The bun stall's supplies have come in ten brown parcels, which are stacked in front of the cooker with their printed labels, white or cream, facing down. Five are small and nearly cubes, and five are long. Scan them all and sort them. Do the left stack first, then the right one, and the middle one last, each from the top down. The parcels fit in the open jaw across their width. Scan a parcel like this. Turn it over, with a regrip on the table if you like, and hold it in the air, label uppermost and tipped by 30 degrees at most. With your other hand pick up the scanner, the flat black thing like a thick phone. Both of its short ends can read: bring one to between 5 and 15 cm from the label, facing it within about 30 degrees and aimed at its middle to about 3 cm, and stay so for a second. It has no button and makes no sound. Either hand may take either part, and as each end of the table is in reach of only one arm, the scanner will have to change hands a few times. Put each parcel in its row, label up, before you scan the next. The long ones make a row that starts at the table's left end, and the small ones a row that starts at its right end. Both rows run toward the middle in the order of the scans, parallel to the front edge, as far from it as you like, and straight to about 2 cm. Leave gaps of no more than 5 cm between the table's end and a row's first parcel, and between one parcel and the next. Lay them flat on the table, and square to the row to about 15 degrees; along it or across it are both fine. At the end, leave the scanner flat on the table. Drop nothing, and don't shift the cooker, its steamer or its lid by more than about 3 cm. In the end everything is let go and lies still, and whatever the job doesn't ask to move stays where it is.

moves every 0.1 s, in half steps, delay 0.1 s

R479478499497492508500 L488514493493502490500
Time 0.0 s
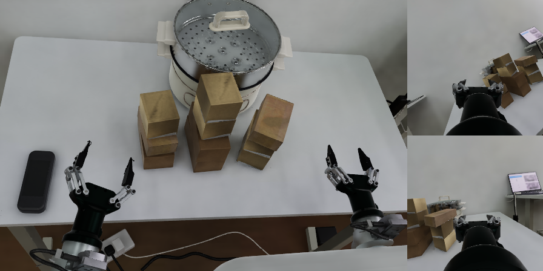C556 R616688375496506600599510504084e637655216 L480672352514494599589544490083e474650191

R459456498493484517500 L474528488487504482500
R452442497494482516500 L468534484483504484500
R451444495494482514500 L468536484481502485500
R446446495490480516500 L469538486481502485500
R454448496493482512500 L474532488482502486500
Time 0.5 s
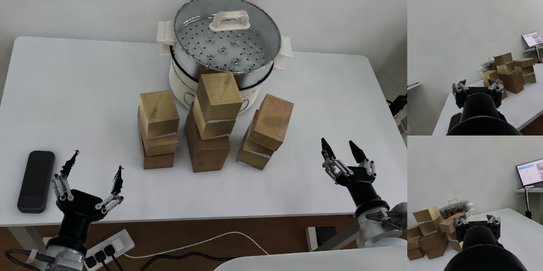C556 R605678374482512598596525515084e642652216 L474678349517503599595528483083e468646190

R453450494490484512500 L471536490480500487500
R446454493485482514500 L469540491478500486500
R456456497492486511500 L474530493482500491500
R456458497490488507500 L472534493479498493500
R443464492480484510500 L469544495471498492500
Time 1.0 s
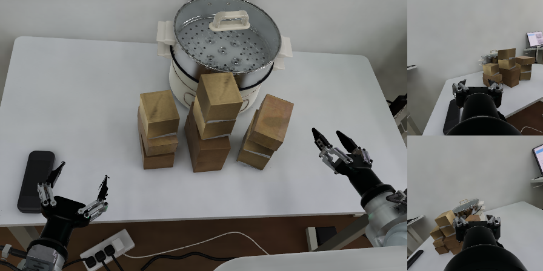C556 R593669373467520592589538524084e648650218 L467688347518519597597513480083e461642190

R459460498490488507500 L479524499482500495500
R462464499489490501500 L479524502481498498500
R449478491477488502500 L475542503471496496500
R436462491475486503500 L467542509467494500500
R437468493473486500500e530520594 L467542514466492503500
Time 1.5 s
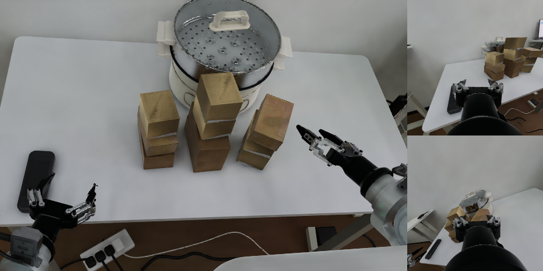C556 R581665370456536582585547525084e650652227 L460699346516542589598503481083e454641193

R436472496473486495500e533522618 L470538517466494503500
R438484492472484489500 L472542516466494503500
R437480495473486491500 L470542517464494504500
R437480495471488490500e526492668 L470546517463492502500e443508574
R442484499474488488500e515484664 L467540518466492503500e411474587
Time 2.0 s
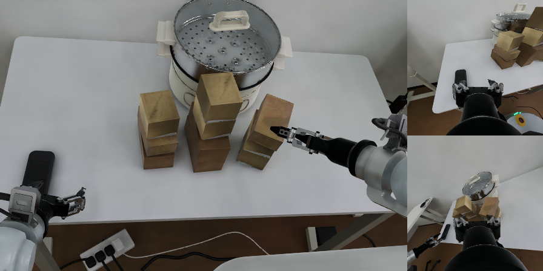C556 R565664365450562561584551517084e654657255 L452712348509570571599500487083e444642206

R445486506481490489500 L466544512464494504500
R447494506486492489500 L456528501462492505500
R439496503488492493500e483478613 L446512489463490507500e383360621
R444498503491494495500e494468594 L439486480470490506500
R461502508497496490500 L436472473473488504500
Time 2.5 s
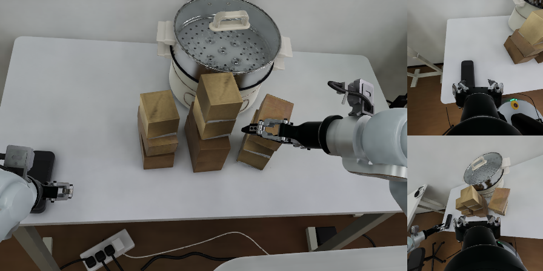C556 R552665363452575545587547514084e653655285 L443719349503588548600498496083e418624230

R469504504499496494500 L447470477479488503500e464400551
R456506501500496496500e489482550 L466482490489496505500
R453516503504498494500e489478554 L490496498
R461512506507496492500
R468510502506498495500 Le497484508
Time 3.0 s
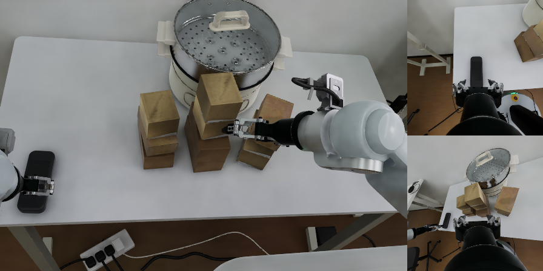C556 R542668364456579544590541516084e649651299 L434714345499594534600500503083e411605240

R472510502507500497500e499482530 Le495482509
R471512501505498497500e507472532 L496500500
R486510507509498496500
R488508508510500497500
R485510501508500498500e502486517
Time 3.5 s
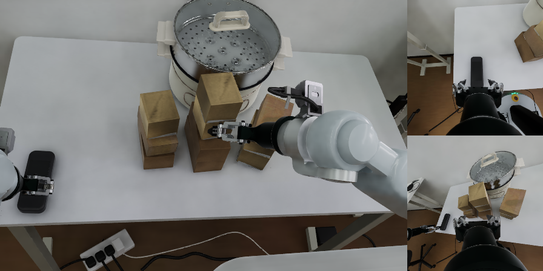C556 R536671365459577549591537519084e647648305 L434714345498594534600501503083e410603242

R483510497505500497500e502482521
R493506503505500496500 Le496482506
R492504506505500497500 Le496482506
R488506503506500499500
R487508500504500500500e499492512
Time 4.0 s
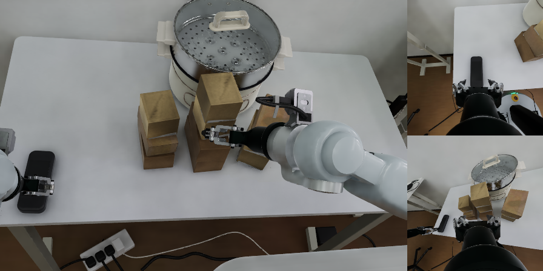C556 R534672366460575553592534520084e647647307 L434714345499594534600501503083e410602243

R492506497e503490510
hold
R504500503
hold
hold
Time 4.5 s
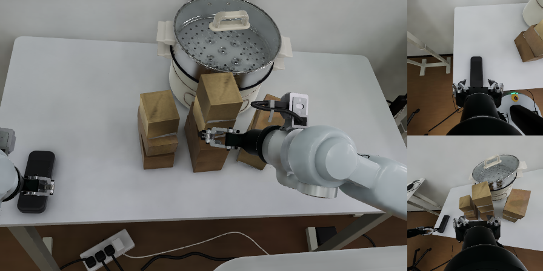C556 R532673365460574554592534521084e646646309 L434714345499594534600500503083e410602243

hold
hold
L499522507
L498540514
L503546514
L501532511
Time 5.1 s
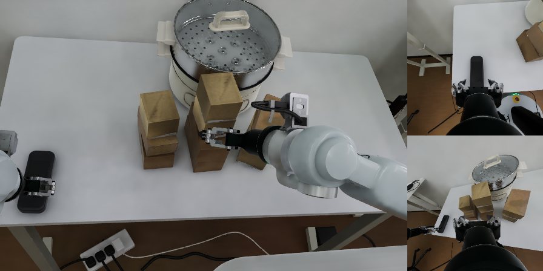C556 R532673365460574554592534521084e647646308 L433718346498594534600501503083e410605244

L500526509e503512514
L500524509e502506517
L502520508
L503516507
L503516505
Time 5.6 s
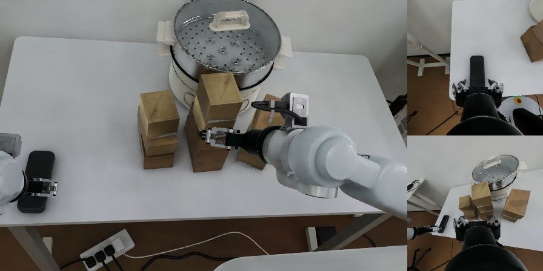C556 R532673365460574554592534521084e647646308 L433725349498594534600501503083e411610247

L501516506
L501516506e500500513
L503512505e498494514
L501506502
hold
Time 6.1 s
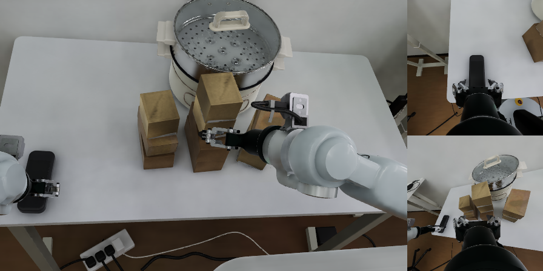C556 R532673365460574554592534521084e647646308 L433728350499594534600500503083e412611250

hold
hold
hold
R483512506514500497500 L502500499500500500460
R464524513529502495500 L502500499500500500460
R453538500529500495500 L501472488500500500460
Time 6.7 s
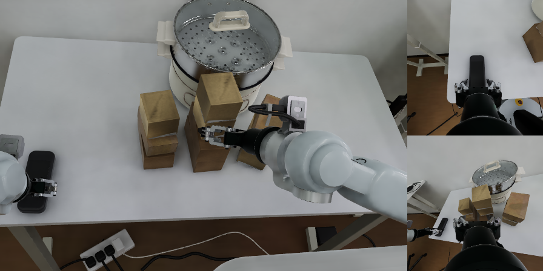C556 R531673368462569561592531523084e645647308 L433728350499594534600500503067e411610250

R454536498527500496500 L501444479500500500460
R466530499521500497500 L499438485502502499460
R462534499525500497500 L517478516505506493460
R458534509534502497500 L531514541506508486490
R455544499530502494500e452542474 L537526558509508482490
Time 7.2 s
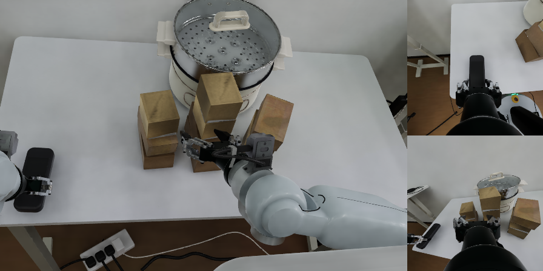C556 R523679371466550579594520528084e638654306 L436721349503594535600496500062e410605247

R458538500528502493500e453540472 L531524560513506485490e508530534
R463532498521500497500 L525520552510504488490e505520533
R472528498514500497500 L530492543514506491490
R479518503513502498500 L536464547522506490490
R481514502511502499500 L537458540522508490490
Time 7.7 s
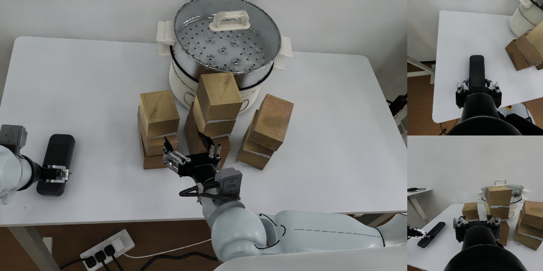C556 R515686373468533589595510530084e629661302 L444724361517588545599485493062e412611253

R483512502511500499500e479518479 L536454534520506490490
R485514501511500499500e480520476 L538446533522504490490
R487518500511502499500 L543440535524506490490
R488512499506502499500 L528460522515504495490
R488510499504502498500 L527460520514504493490
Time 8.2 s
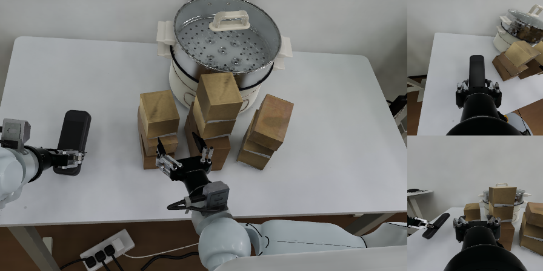C556 R512688374469524592595506530084e625664299 L453713370526577558597479486062e411609251

R490504503506502499500 L535448530522506490490
R487508502509500500500 L542440535524506490490
R491508500e489512483 L527462520515504495490
R491508500504500498500e489512481 L528460522517504494490
R492508502504502500500 L532448529521504492490
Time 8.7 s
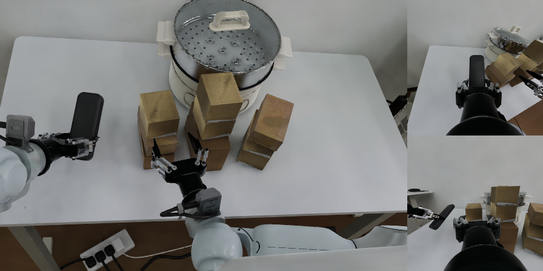C556 R510690374470518593595504530084e622665298 L461703375533566568594475478062e411608250

R490510503506502499500 L543438533523506489490
R491506500 L531458523516504492490
R491506500504500500500 L531460518517504494490
R489504501509500500500 L538446524522506491490
R487510502508502498500e480510487 L546434527523508489490
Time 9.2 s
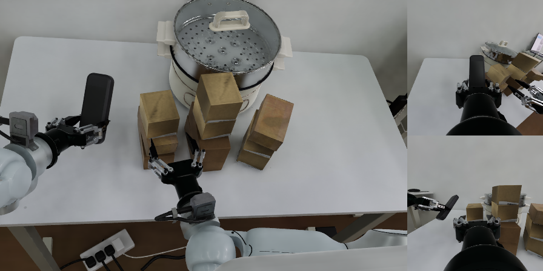C556 R508691375471513595596501530084e619667296 L468690382540549577592474470062e411609250

R491508500e484510485 L542432522524508490490
R495504498 L542430518527508491490
L540436514524508490490
L539434508524508490490
L537428502527508491490e505514491
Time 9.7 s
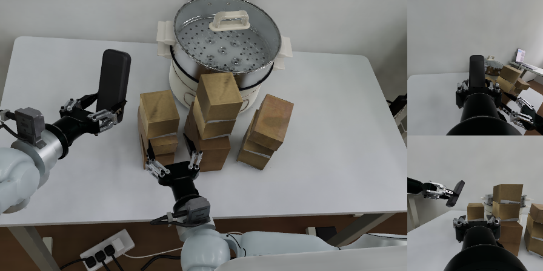C556 R507692375471511595596500529084e617668295 L478675387548529583587474458062e411610250

L535432499525508492490e505516491
L533434495524508490490
L532430489527508491490
L531432487525508492490
L529432482523508493490
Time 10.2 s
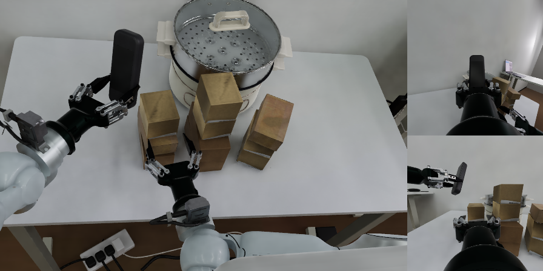C556 R507692375471511595596500529084e617668295 L485658385555506583582479447062e412612249

L527428478526508494490
L527428473526510494490
Re501504488 L515456486514506497490
Re501504488 L513456485514504497490
L517438476522506496490e503508488
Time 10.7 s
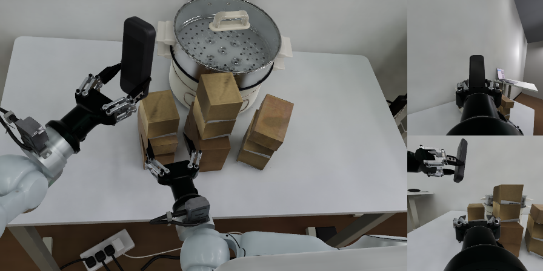C556 R507692375471511595596500529084e617668294 L491644380560489579578486439062e412612248

L524432471524510495490e504512485
L515454481515506495490
L513462485512504497490
L515460484513504496490
L513460485514504497490e506518488
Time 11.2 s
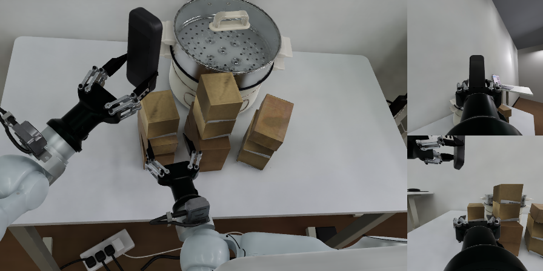C556 R507692375472511595596500529084e617668294 L494633375564476573574494433062e412613246

L510470488510504497490e507522488
L506474490507502497490
L505478493508502498490
L507478492508502498490
L505478493505502497490e509524487
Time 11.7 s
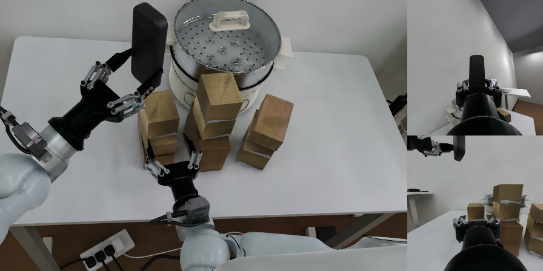C556 R507692375471511595596500529084e617668293 L496627373565470570572498431062e413615244

L505478493505502497490e510528484
L504478494507502497490
L503486496
L500492500
L500492500e505512493
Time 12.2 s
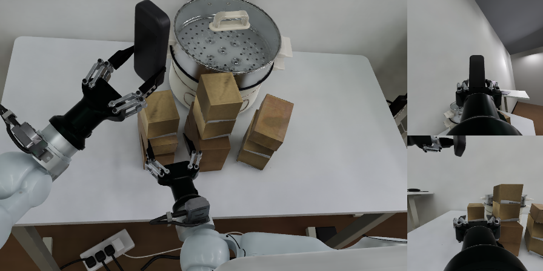C556 R507692375471511595596500529084e617668293 L497624371566467567571499430062e414619242

L500492500e505512493
L500494500
L502494499
L502494499
L500496500
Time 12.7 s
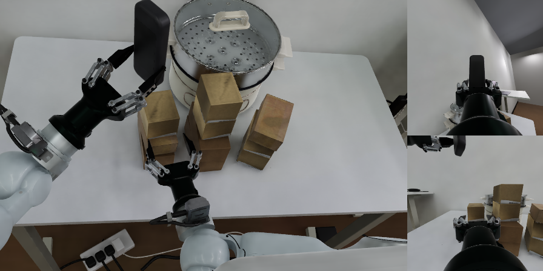C556 R507692375471511595596500529084e617668293 L497624371566466567571500430062e415621242

hold
hold
hold
hold
R493502523
R485504543500498500500
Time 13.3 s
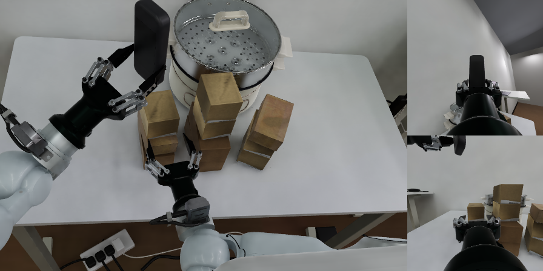C556 R507693376471511595596500529084e616668294 L497623371566466567571500430062e415621241

R491498537
R493496532
R489502532
R491500536
R495496522
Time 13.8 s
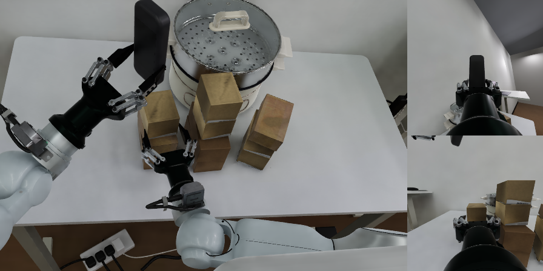C556 R504694384470511595595500530084e613668297 L497623371566466567571500430062e415621241

R495498518
R495500518
R496498520
R495498518
R494498516
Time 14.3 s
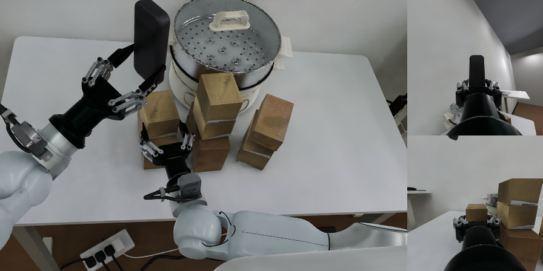C556 R503694388471511595595500530084e611667299 L497623371566466567571500430062e415621241

R494498516
R496498515
R500498509
R500498504e499494512
Re501494511
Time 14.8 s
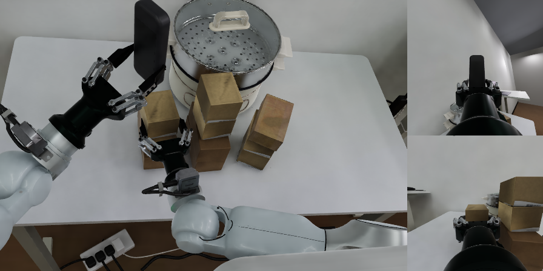C556 R502694391471511595596500530084e610666300 L497623371566466567571500430062e415621241

R501498502
hold
hold
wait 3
R501500502500500500460 L519476502
R501500502500500500460 L538454504500504500490
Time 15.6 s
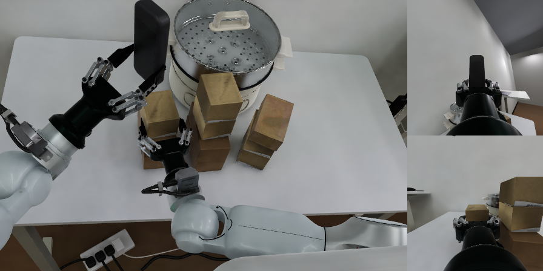C556 R502694391471511595596500530079e610666301 L497623372566466567571499430062e415621242

R501500502500500500460 L547438501503508501490
R504468494502498499460 L550428507503508501490e510528511
R505438487502496499460 L559418507502508499490e515538517
R508410465505490497460 L563406505505508497490
R514400447507484492490 L565408506504508500490
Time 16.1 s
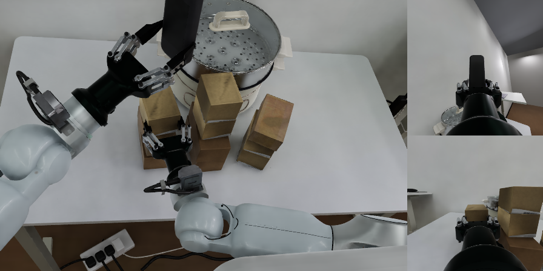C556 R502687389469511594595498532067e614665302 L510609374570467564567499426062e417625245

R518410449511480490490 L541442502
R517420463513482489490 L515474495
R516432474512484488490
R513428476513482489490
R516424479516480488490
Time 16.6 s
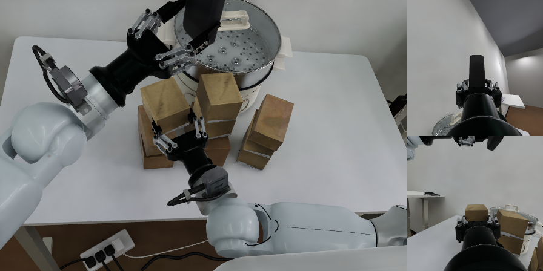C556 R505667378455507589588486545067e629658306 L516599374572466561565500424062e418628249

R517436485514482489490
R524442490514482487490e563458507
R527446491515482486490e567456501
R531448496514484489490
R521468498507490492490
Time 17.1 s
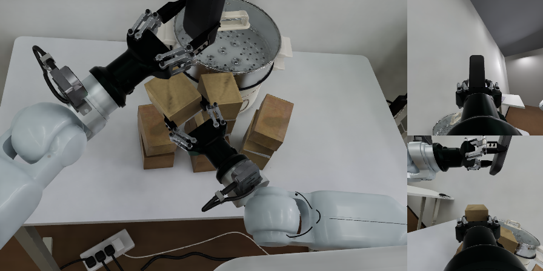C556 R508655374442503581578472556067e642649309 L516599374572466561565500424062e418628249

R518472500506494495490
R513474496506492495490
R514474497508492494490
R513478498506492495490
R510482497505494496490
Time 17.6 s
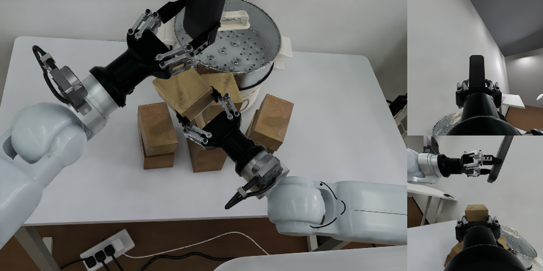C556 R513648373435502576570463561067e652641309 L516599374572466561565500424062e418628249

R510482497505494497490
R509484496505494496490
R510484497505494496490
R505484497504496498490
R504490500533498468490
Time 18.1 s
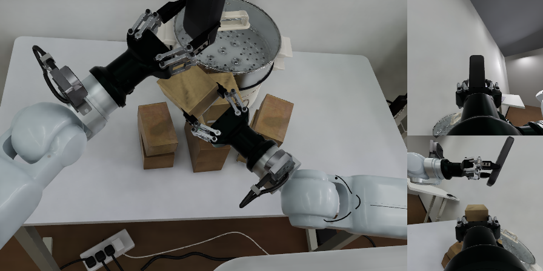C556 R515645373432502573566459563067e656636309 L516599374572466561565500424062e418628249

R499492498562498436490
R497492499571496426490
R496486500572496425490e496448542
R497486499575496426490e493442546
R496488497572496428490
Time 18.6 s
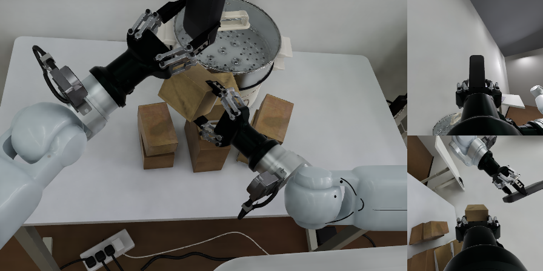C556 R516646373432503573528409530067e657627316 L516599374572466561565500424062e418628249

R492488497571496426490
R510500506580504417490e509554454
R517506512590506405490e505508491
R517500512600504398490e499478516
R515490513605504396490
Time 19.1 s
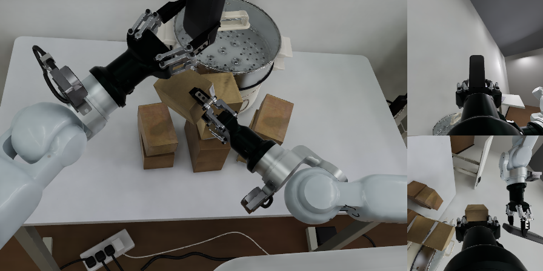C556 R513645371429503570474406478067e657630314 L516599374572466561565500424062e418628249

R513484514608502397490e493464532
R506474513607500399490e492470529
R507478510600500405490
R502482504559500447490
R495480498515498490490
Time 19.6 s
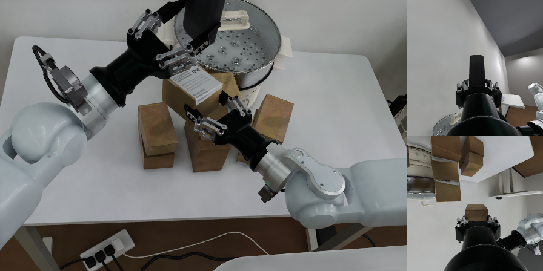C556 R516646373432503573427496432067e656622320 L516599374572466561565500424062e418628249

R494490496
R494494496
R496496495
R496496497
R496496497
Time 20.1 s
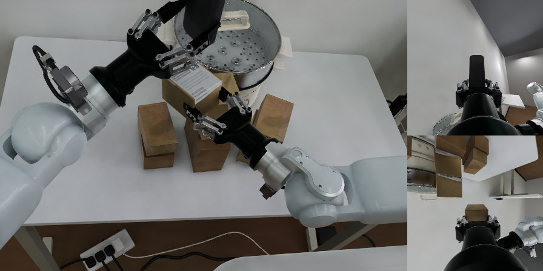C556 R516645373431503573427500431067e655620322 L516599374572466561565500424062e418628249

R497496499
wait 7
R501486479
R504470458
R506462448
R508464452
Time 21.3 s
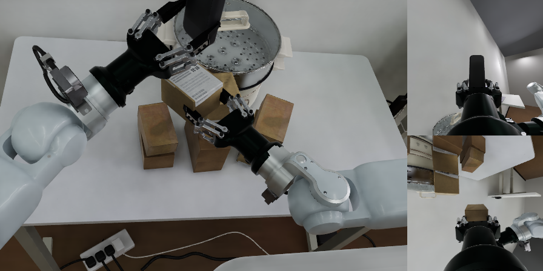C556 R515640367431502572428500431067e655620321 L516599374572466561565500424062e418628249

R506480471
R504496489
R505506502
R504506503
R504504503
R504504503
R504504503
R503504501
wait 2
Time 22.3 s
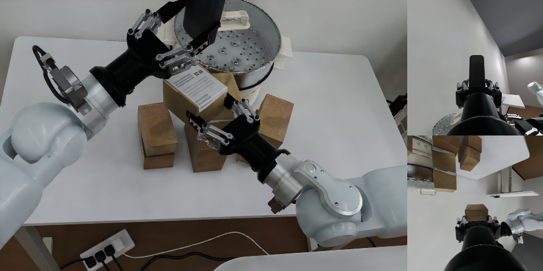C556 R516636362431502572428500431067e656620321 L516599374572466561565500424062e418628249

hold
R499500503e499504498
R498498510501500502490e500508496
R497492517501500506490e500516491
R499490525500502509490e500524487
R500490533500504509490e500530482
R503490543499504512490e501538475
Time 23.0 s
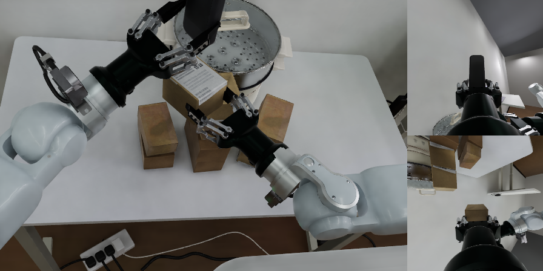C556 R516635366432499573427498432067e657623318 L516599374572466561565500424062e418628249

R507490552499504512490e503542470
R519494562499508512490e504546462
R532498571499510512490e505548455
R542504577499510512490e506550448
R560510587499512512490e506550444
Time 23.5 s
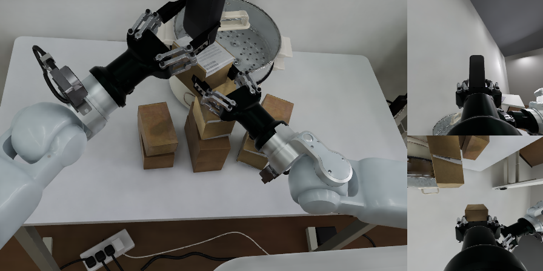C556 R519632379435493575425491434067e657632311 L516599374572466561565500424062e418628249

R578520591497516512490e507550437
R596530593496518511490e507548432
R613542590496518506490e508544425
R633552587497520504490e510540420
R652564580495522503490e511534417
